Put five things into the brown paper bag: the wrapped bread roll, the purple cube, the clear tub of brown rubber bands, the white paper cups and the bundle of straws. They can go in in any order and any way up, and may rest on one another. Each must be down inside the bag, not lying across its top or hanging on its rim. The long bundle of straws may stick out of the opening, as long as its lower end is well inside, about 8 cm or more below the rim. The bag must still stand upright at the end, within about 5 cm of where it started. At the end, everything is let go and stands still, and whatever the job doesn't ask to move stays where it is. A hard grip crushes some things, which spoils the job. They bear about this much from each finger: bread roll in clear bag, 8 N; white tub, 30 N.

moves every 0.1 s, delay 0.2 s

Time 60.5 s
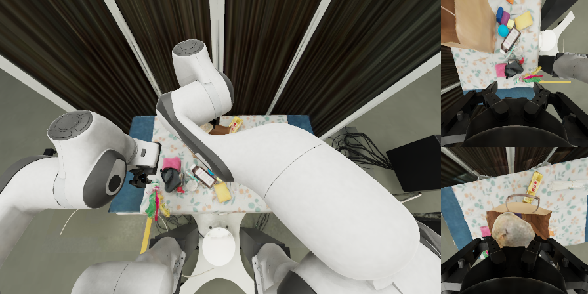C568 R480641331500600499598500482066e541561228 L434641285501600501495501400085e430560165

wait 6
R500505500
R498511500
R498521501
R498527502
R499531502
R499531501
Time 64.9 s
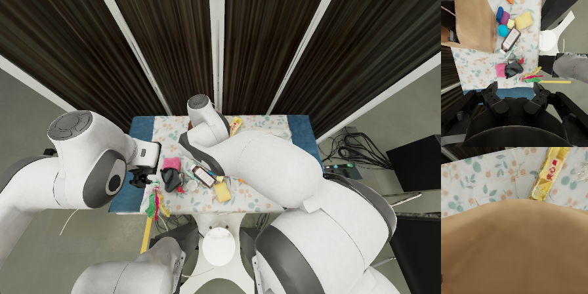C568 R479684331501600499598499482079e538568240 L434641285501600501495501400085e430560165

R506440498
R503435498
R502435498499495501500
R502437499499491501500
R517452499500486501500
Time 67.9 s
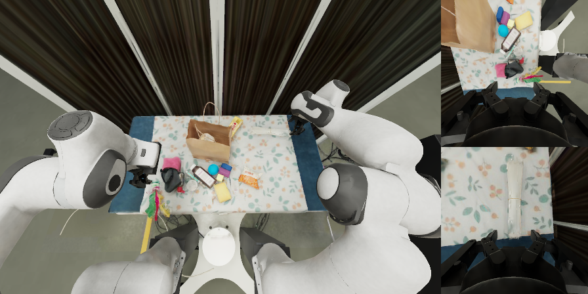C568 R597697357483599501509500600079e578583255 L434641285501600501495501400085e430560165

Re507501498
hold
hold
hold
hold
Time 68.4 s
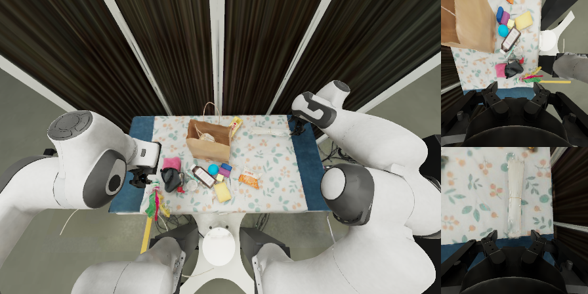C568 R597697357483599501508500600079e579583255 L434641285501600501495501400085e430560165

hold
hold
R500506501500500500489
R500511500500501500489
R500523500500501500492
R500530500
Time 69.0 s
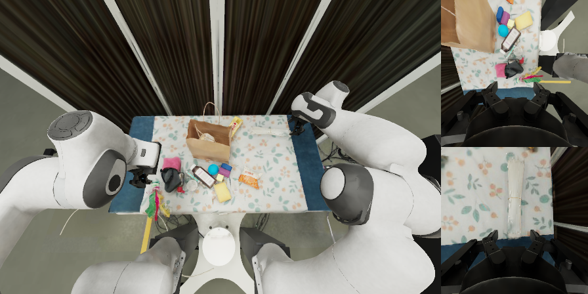C568 R597699358483599501508500600068e580585255 L434641285501600501495501400085e430560165

R500532500e512516507
R500529501e514516506
R501518501
R501511501
R499503501
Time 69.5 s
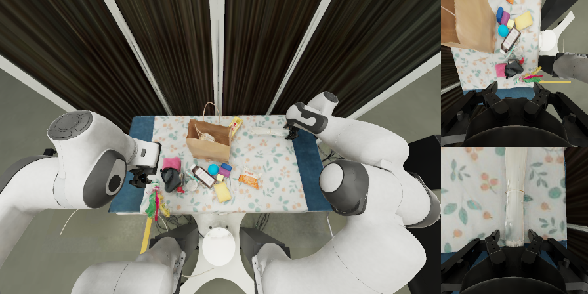C568 R598714357483599501509500600068e583591258 L434641285501600501495501400085e430560165

hold
hold
hold
hold
R500499500500500500460
R500499500500500500460
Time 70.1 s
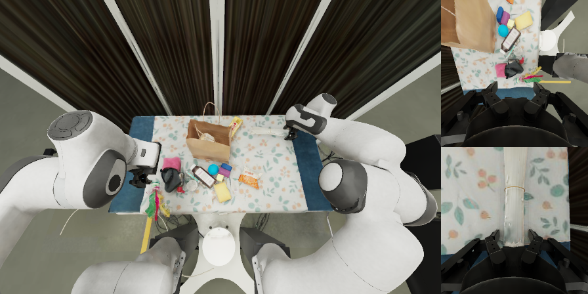C568 R597715358483599501509500600068e584592259 L434641285501600501495501400085e430560165

R500500500500500500460
R500500499500500500460
R500500499500500500460
R500501499500500500461
R500501499500500500463
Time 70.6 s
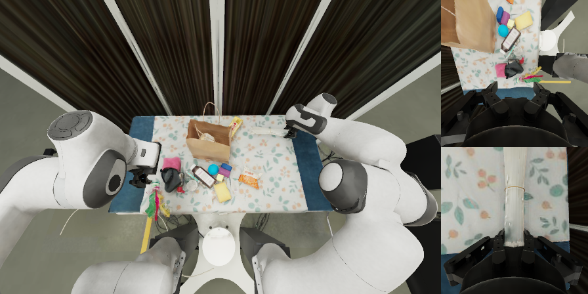C568 R597714358483599502509500600037e584592259 L434641285501600501495501400085e430560165

R500501499500500500463
R500501499500500500463
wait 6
R500495499
R500489500
R499473500
R498460501
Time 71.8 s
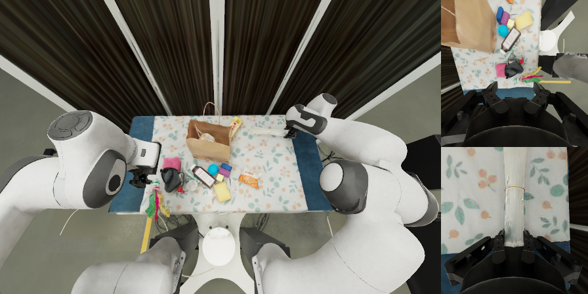C568 R598713357483599501509500600037e583590258 L434641285501600501495501400085e430560165

R493449498497506499490
R490448497495512498490e491476484
R485452496492519496490e486480488
R485456495491524495490
R484460495490525494490
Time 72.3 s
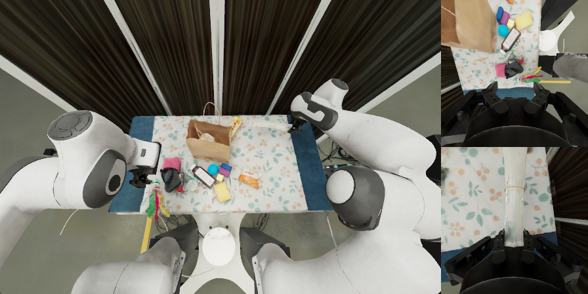C568 R594690356486599497526506596037e579581252 L434641285501600501495501400085e430560165

R483459495490525494490
R482457494489525494490
R484457494490525495490
R484457495490525495490
R483458495490525495490
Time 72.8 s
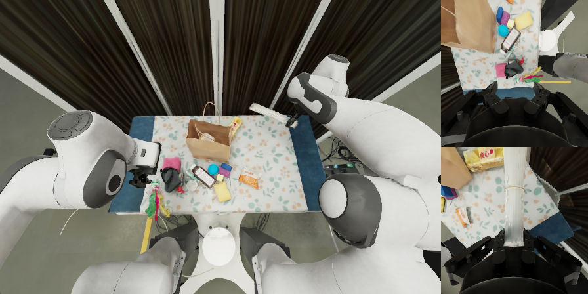C568 R585669352492598484568517571037e571575249 L434641285501600501495501400085e430560165

R481458494490525495490
R481458495490525495490
R481458495490525495490
R482458496490525495490
R481458495490525495490
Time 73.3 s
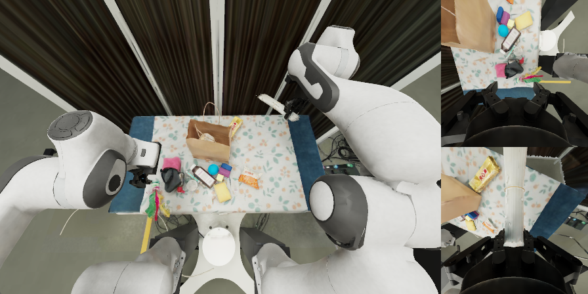C568 R577651349491595471593519533037e567575250 L434641285501600501495501400085e430560165

R481458495490526495490
R479459495490526495490
R478460494490525496490
R476462493490524496490
R475463492491525495490
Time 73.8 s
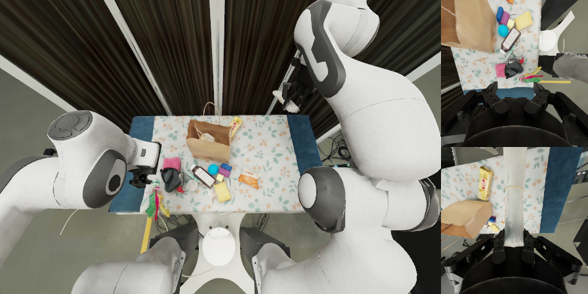C568 R568631346483590459598510482037e566581256 L434641285501600501495501400085e430560165

R471464491490524500490
R468464490490524505490e508519512
R468466489489523511490
R466467488490522513490e509471477
R461468485490522514490
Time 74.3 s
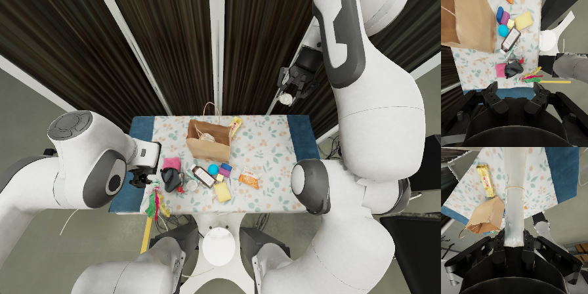C568 R553611341460579454577502437037e567585259 L434641285501600501495501400085e430560165

R459470485490523514490
R458474485490523514490
R458478486490523514490
R455480487491523514490
R454482487492523514490
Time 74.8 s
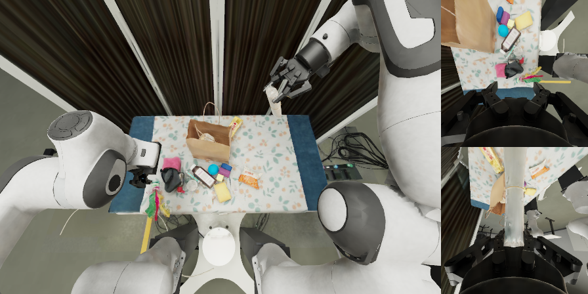C568 R534598334426557465544502410037e567568240 L434641285501600501495501400085e430560165

R450487490495523516490
R445491492499523517490
R445496494500522515490
R450497495500521514490
R460496498500517512490
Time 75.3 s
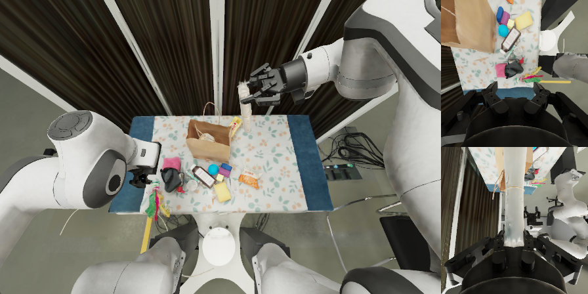C568 R511592330406534493508500400037e560555217 L434641285501600501495501400085e430560165

R468498499501513510490
R480497500501508506490
R487496501501505504490
R495495500
R497495500
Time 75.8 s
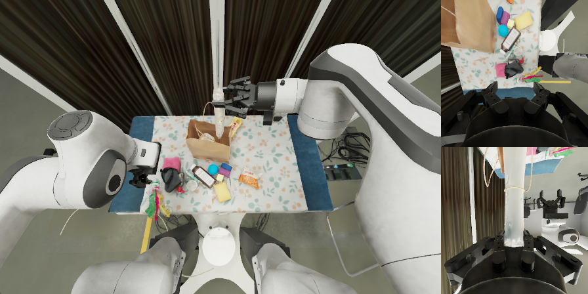C568 R495593329403518516483499401037e554552201 L434641285501600501495501400085e430560165

R499496500
R498496500
R499496500
R499496500
R499497500
R499497500
R499497500
R499497500
R499497500
R499497500
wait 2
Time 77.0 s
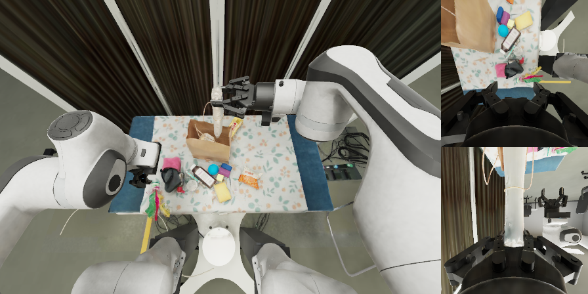C568 R494592329403517517482500402037e554552200 L434641285501600501495501400085e430560165

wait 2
R500507499
R500514500
R500531500
R500542502
R499555501
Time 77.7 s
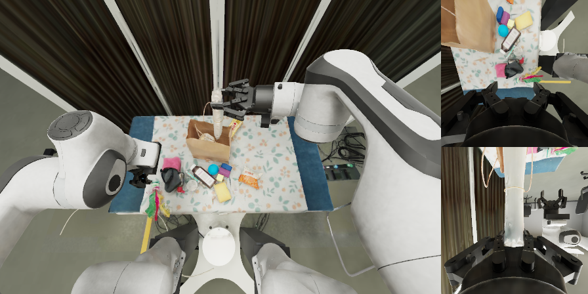C568 R494597328403517517483499402037e554552202 L434641285501600501495501400085e430560165

R499558501
R499558501
R500556501
R500548501
R499542501
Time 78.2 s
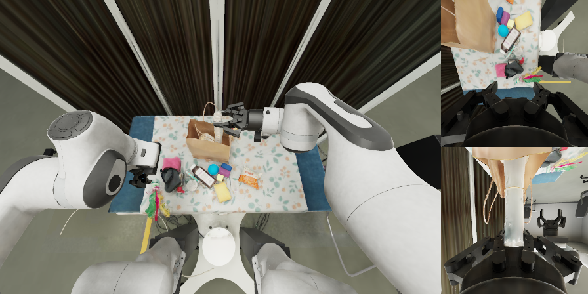C568 R494624328403517517483499402037e555554212 L434641285501600501495501400085e430560165

R499530502
R499524501
R499517501
R499514501
R499508501
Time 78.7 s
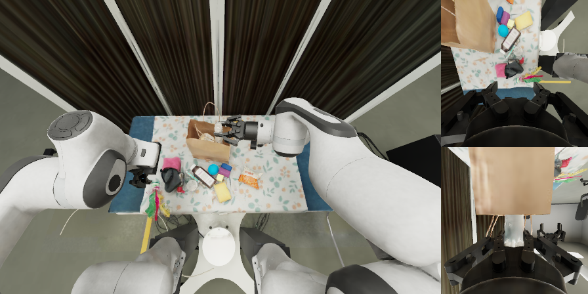C568 R494643328403517517483499402037e557557222 L434641285501600501495501400085e430560165

R500503501
hold
hold
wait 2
R500500499500500500523
R500500499500500500523
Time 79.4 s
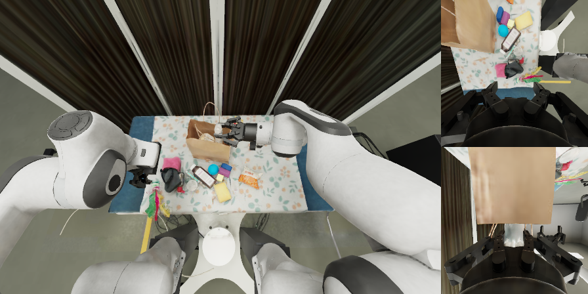C568 R494645328403517517482499402037e557557224 L434641285501600501495501400085e430560165

R500500500500500500523
R500499500500500500516
R500499500500500500508
hold
hold
